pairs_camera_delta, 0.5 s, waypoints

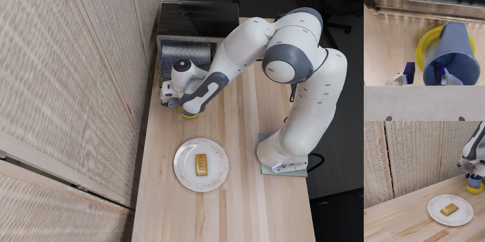R 1 -82 1143, -1 43 90, 100 -3 2, 33. Camera 1084, 0 -42 -91

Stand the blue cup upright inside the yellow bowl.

position x=+2 y=-35 z=-74 rotation rx=-0.2 ry=-0.3 rz=+0.1 grip=+1
